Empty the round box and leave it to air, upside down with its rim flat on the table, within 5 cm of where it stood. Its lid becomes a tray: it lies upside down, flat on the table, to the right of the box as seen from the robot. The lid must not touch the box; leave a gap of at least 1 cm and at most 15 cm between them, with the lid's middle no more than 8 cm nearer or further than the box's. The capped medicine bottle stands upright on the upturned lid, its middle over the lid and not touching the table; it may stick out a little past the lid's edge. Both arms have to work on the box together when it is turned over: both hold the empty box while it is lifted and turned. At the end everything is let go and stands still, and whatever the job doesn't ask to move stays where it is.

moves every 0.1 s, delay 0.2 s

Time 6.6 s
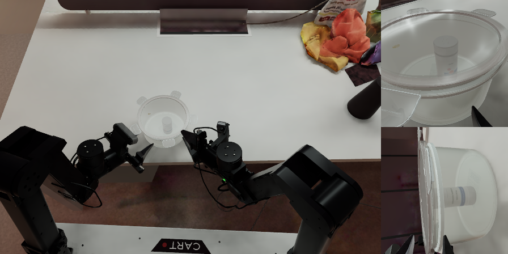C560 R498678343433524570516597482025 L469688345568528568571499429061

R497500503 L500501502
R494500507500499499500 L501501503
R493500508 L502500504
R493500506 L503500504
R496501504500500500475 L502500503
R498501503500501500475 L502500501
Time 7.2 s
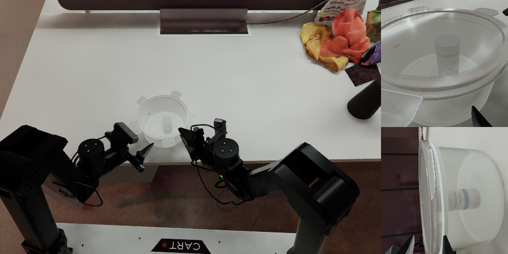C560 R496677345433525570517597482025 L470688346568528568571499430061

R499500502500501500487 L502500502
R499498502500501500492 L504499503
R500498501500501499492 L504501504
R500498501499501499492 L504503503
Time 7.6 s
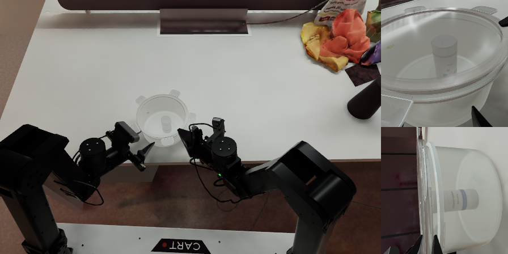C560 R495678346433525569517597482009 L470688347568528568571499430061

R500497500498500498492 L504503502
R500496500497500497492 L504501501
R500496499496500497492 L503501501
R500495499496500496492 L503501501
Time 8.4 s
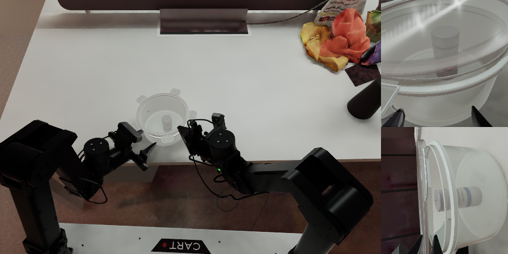C560 R495675346435532568522595477009 L471692348567530568572499430061

R507462501506500505492 L486475484
R511459500507500506492 L486473483
R509473501504500504492 L492483489
R503489500 L498496494
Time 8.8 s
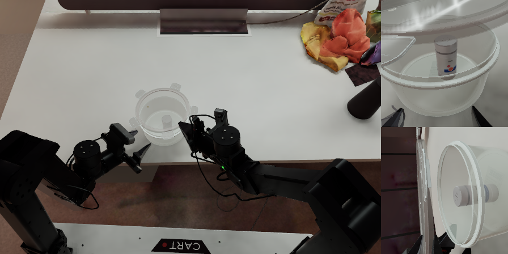C560 R497665345433528569520596480009 L467685344567528569572499431061

L501502497
R499496500 L502499498
R500496500 L502498499
R500495500 L501498499
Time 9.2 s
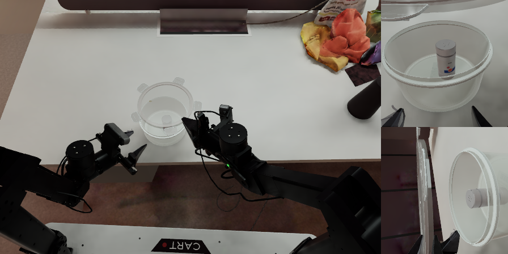C560 R498662345433526570518596481009 L465682342567529568572498430061

R500495500
R500496500
R500497500
R500498500
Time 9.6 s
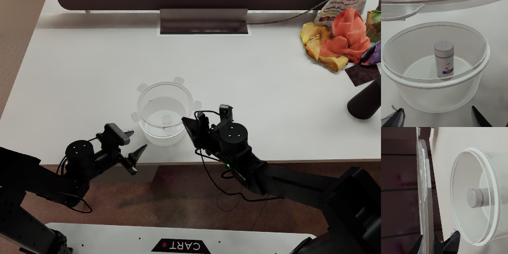C560 R498661345433526570518597481009 L466682342568528568571499430061

hold
hold
hold
hold
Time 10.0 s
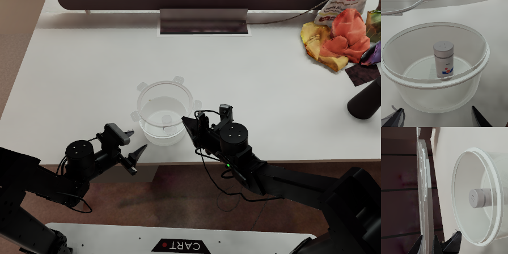C560 R498661346433525570518597482009 L466682342568528568571499429061

R514499500503500497492
R528497500506499495492
R537496501508499492492
R537498499509498491492
R537500498509497490492
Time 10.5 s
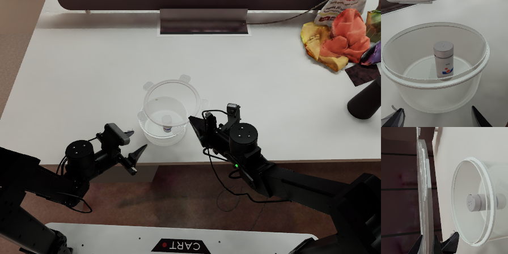C560 R505659346434524571520597486009 L466682342568528568571499429061

R524502498505498492492
R524503498507498491492 L497501501501502502500
R529505497509497489492 L494502502501505504500
R532505499509498488492 L493502503501506504500
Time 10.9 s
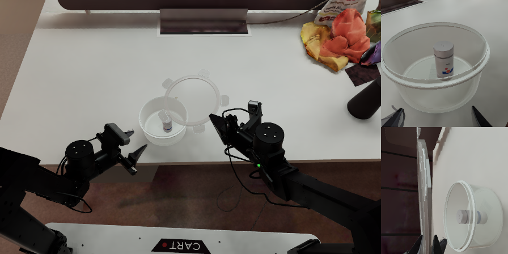C560 R518658346435523573529596496009 L465682342568528567571499429061

R532503499511497488492 L492502503502509505500
R534506498511496486492 L490503503503511506500
R527506498509497488492 L492502502502510505500
R527504498510497488492 L493503502502511505500
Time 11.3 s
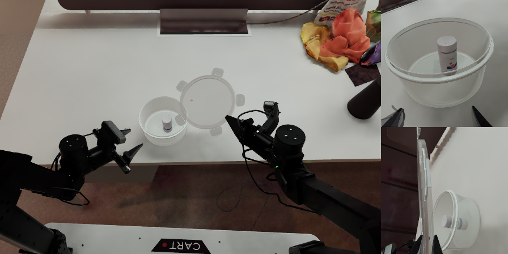C560 R531659345437522574542590508009 L462683343572531563565504424061

R531506497511496487492 L493503504502512505500
R527506499509497489492 L494503503502510505500
R526505498510496489492 L496505503502510505500
R531505498512496488492 L497505505502512506500
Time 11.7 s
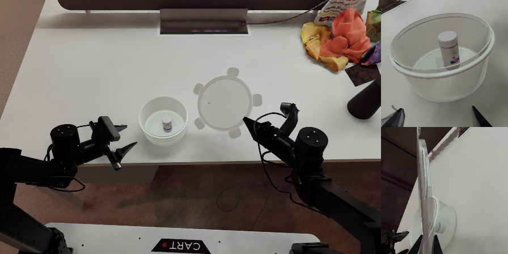C560 R543660345439522576554582520009 L458683346577533555554511417061

R528505499510497489492 L497504505501510505500
R523504498509497490492 L499505506501511505500
R523504498509496490492 L500506509502513506500
R522504499507497491492 L500505512503515507500
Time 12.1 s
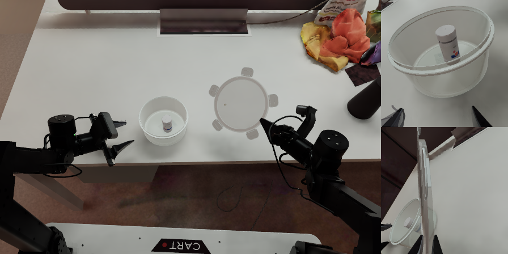C560 R554660345440520578563572530009 L457683348580536547545517412061

R515503499506497493492 L501506510502516507500
R506502499513494483492 L501505503500511504500
R501503499521492473492 L502504497499505501500
R499502499531490461492 L502501496
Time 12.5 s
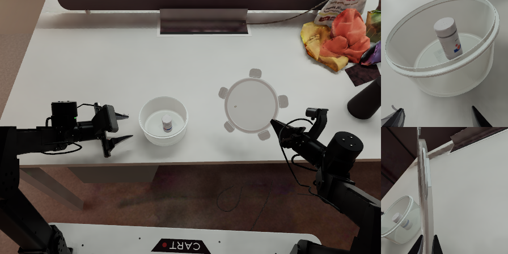C560 R562661345440519578570559540009 L456685354584543535526524407061

R499503499537488454492 L502500498
R499503499540488450492 L502500498
R499503499540488449492 L502500498
R499503499540488449492 L502500498
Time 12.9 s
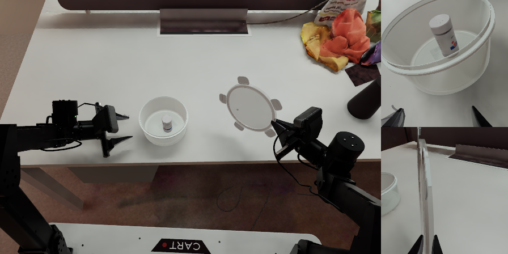C560 R562661345440518578580511559009 L456685354584544533524524406061

R499503500540488449492
R499504500535489455492
R499504499531490460492
R500510500522493470492
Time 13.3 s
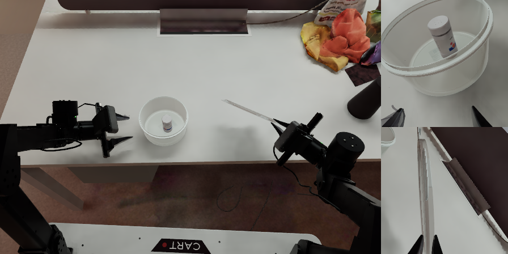C560 R562660345440518578553435555009 L457685353584543532524524406061

R500516500514494478492
R500521500509495482492
R499521500508495482492
R499522500508496482492
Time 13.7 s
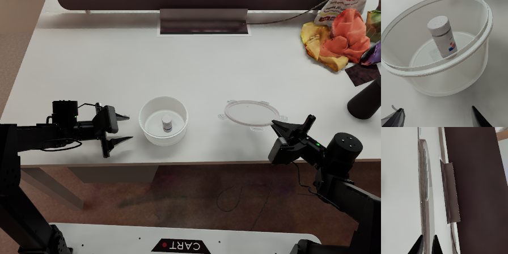C560 R563663345440519577512406532009 L457685353584543532524524406061

R500523500508496483492
R500524500506497487492
R500523500504498491492
R500521500502499496492
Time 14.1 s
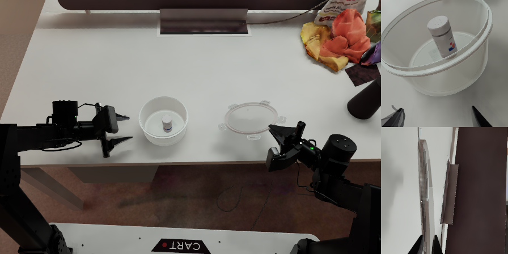C560 R563670346440524577490403522009 L457685353584543532524524406061

R500518500
R500513500498500498516
R499510499496499497516
R498512500493500496531
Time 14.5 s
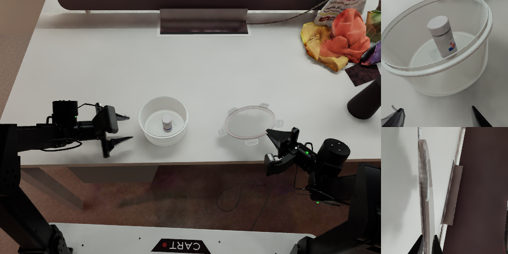C560 R563676346441525577484403519009 L457685353584543532524524406061

R498515500491500496520
R498516500490500496529
R498517499490500496520
R498517500491501495528
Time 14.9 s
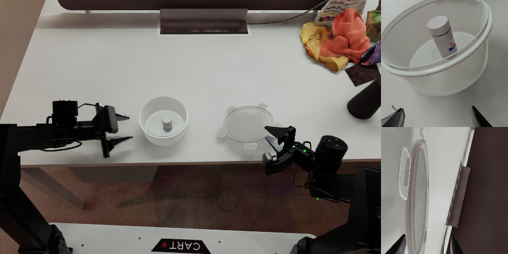C560 R562679347442531575478405523044 L457685353584543532524524406061

R497516500492501496519
R498513500493500497521
R498511500493500497512
R501510495494500498506
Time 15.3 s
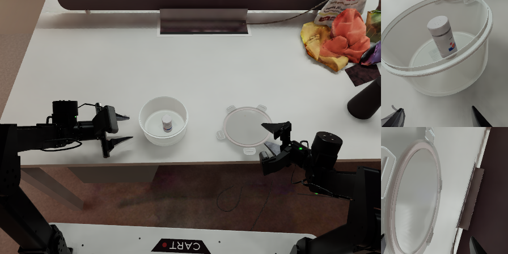C560 R562682348444540573473408530078 L457685353584543532524524406061

R504509491496500500500
R505506489497500501500
R504504489497499501500
R502503489497499501500
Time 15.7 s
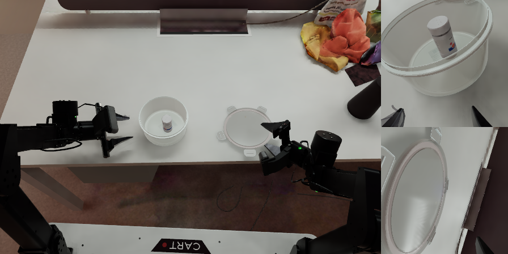C560 R563684347446544572471410533087 L457685353584543532524524406061

R502504489496499501500
R502505489496499502500
R502505489497499502500
R500505491497498502500
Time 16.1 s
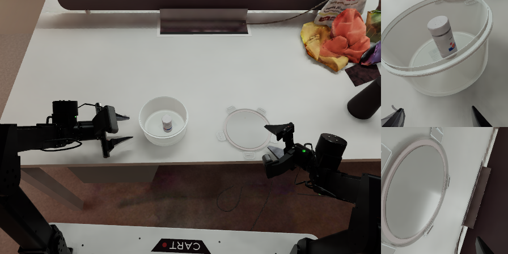C560 R565683345446544572470410533087 L457685353584543532524524406061

R498505494497498502500
R497505495497499502500
R497504496497499501500
R497504496497499501500
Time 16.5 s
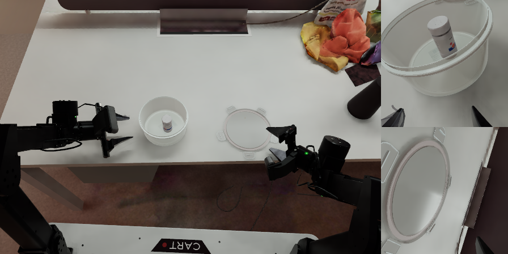C560 R566683343446544572470410532087 L457685353584543532524524406061

R498505496497499502500
R499503497
R498502498
R499501499
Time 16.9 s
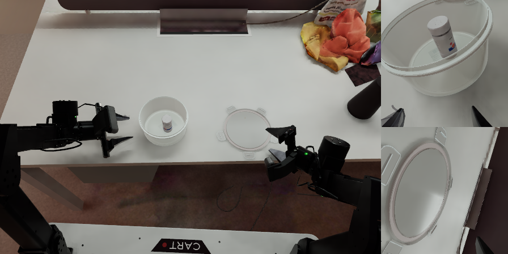C560 R565684343445544571471410533087 L457685353584543532524524406061

hold
hold
hold
hold
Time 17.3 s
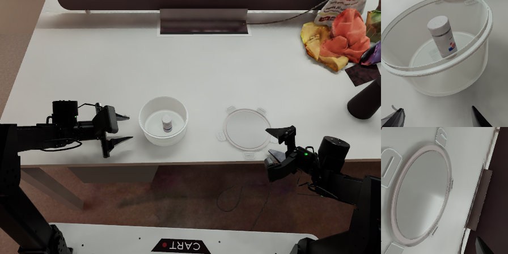C560 R565684342445545570471410534087 L457685353584543532524524406061

R495493501496504501496
R489486502492508503500
R486478504489513504492
R485476504486516505494
R484476504484517505491
R484478504484518505494
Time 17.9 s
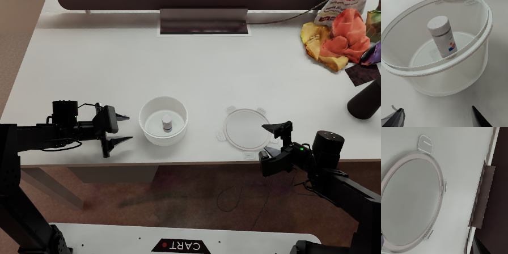C560 R560678343449549571478413544080 L457685353584543532524524406061

R483481504484519505491
R481483504484519505494
R478486505484518505491
R477488505485518505494
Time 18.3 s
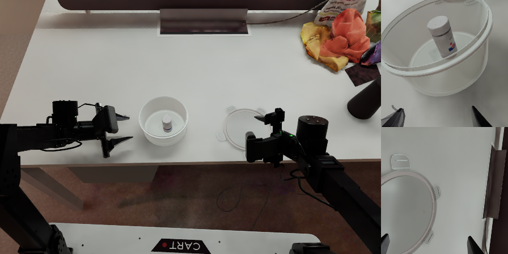C560 R551669345458559569493422562070 L457685353584543532524524406061

R474493506485519505491
R472495506485519505494
R470497507485519505500
R469498507486518505500
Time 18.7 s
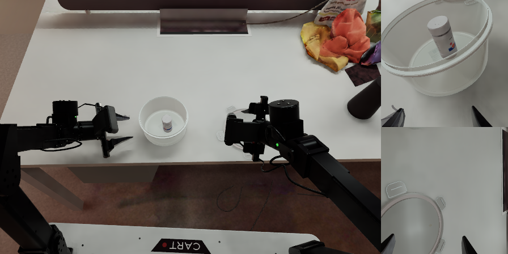C560 R539664347466569564511435575059 L457685353584543532524524406061

R468499506486518504500
R468499506486518504500
R469499506486518504500
R470500506486518504500
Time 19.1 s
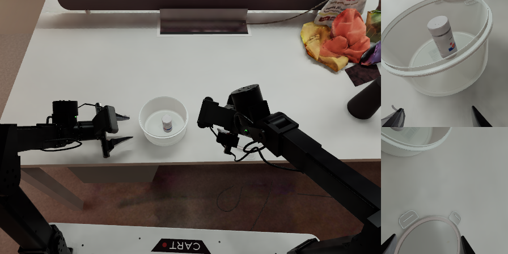C560 R525664349473578556529451582058 L457685353584543532524524406061

R471501506486518504500
R471503505486518504500
R472504505486518504500
R473505504486517504500
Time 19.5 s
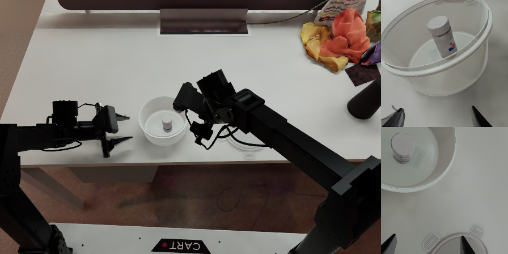C560 R511664351477586545548470582058 L457685353584543532524524406061

R485503502492512502500
R487503501492510502500
R485502503492510502500
R483504503492510502500
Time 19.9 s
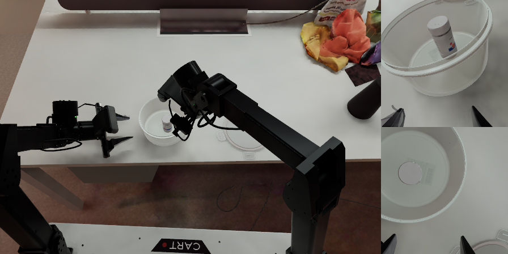C560 R502666353481591536563484576058 L457685353584543532524524406061

R491503500495507501500
R494501500496505501500
R493499502497505501500
R492501503497505501500
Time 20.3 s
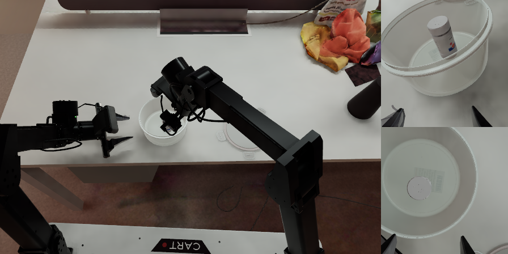C560 R496668354481594529570492571058 L457685353584543532524524406061

R494501501497505500500
R494500501497504500500
R495500501497504500500
R494501501497504501500
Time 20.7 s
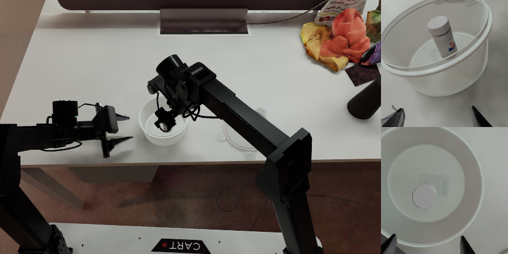C560 R493669354481595526574497567058 L457685353584543532524524406061

R497500501498503500500
hold
R501498501
R501498501
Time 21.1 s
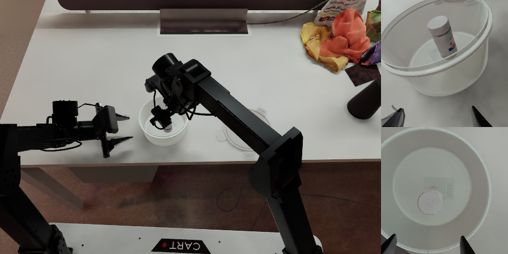C560 R491670355480595523577501564058 L457685353584543532524524406061

R501498501
R501498501
hold
hold
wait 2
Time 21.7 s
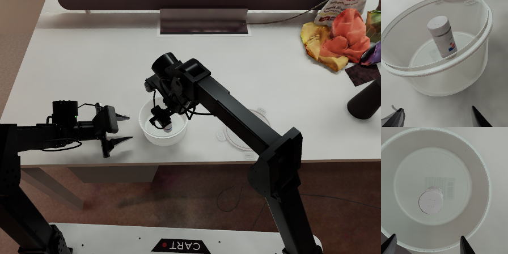C560 R491669354481596522577501564058 L457685353584543532524524406061

R498507502501500500492
R496514503502501500492
R493523505502501500490
R491526508502500500493
R491529510
R493532509
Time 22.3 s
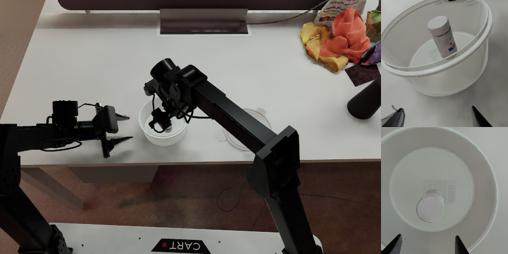C560 R490674355481595523577500564048 L457685353584543532524524406061

R494527508
R495521507
R497514506
R498510505
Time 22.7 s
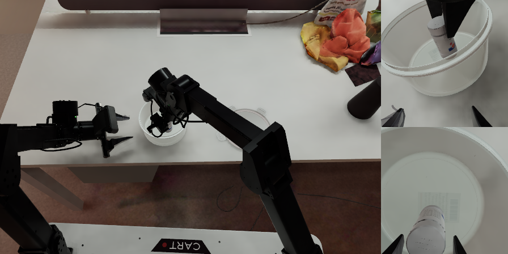C560 R487685358481595523577499564044 L457685353584543532524524406061

R499506503
R500504502
R500501501501500500477
R501501501500500500477
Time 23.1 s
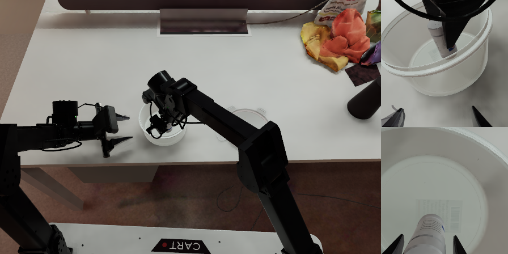C560 R486689359481595524577499564044 L457685353584543532524524406061

R501501501500500500486
R501501501500500500491
R500501500500500500491
R500501500500500500491
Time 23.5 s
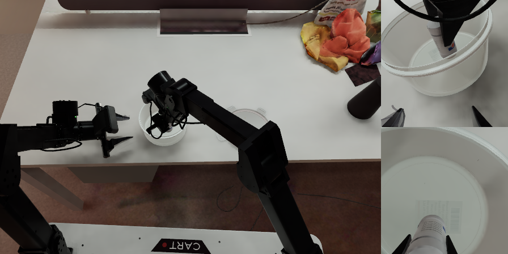C560 R486689359481595524577499564031 L457685353584543532524524406061

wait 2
R500495500
R500491500
R502475498
R503463496
R506455492
R508451490
R510457488
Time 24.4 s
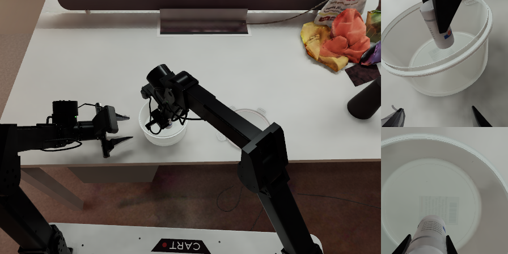C560 R486683359481595524577499564031 L457685353584543532524524406061

R511465487
R508480490
R503489495
R501495498
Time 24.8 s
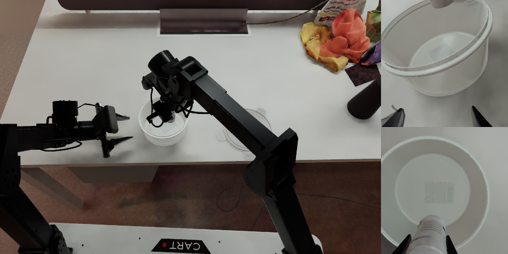C560 R489668356481595524577499564031 L457685353584543532524524406061

R501496499
R500496499
R500496499
R500496499
R500497500
